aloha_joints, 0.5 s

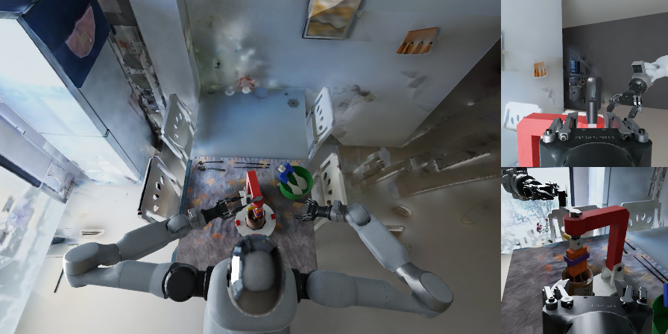R joints 34 -3 -91 115 59 -1 -47, 366 -190 263, 27 84 -46, 95 -31 -1, 73. L joints 145 3 -71 -130 -64 -26 14, 355 45 348, 42 -91 0, -91 -42 0, 41. Camera -87 26 1425, 50 -1 -87, 3 -100 2
[2.536, 0.047, -1.239, -2.271, -1.125, -0.453, 0.242, 0.40, 0.595, -0.044, -1.582, 2.006, 1.029, -0.019, -0.812, 0.71]

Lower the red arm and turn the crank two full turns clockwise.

[2.503, -0.185, -1.296, -2.297, -1.137, -0.346, 0.446, 0.41, 0.595, -0.044, -1.582, 2.006, 1.029, -0.019, -0.812, 0.72]
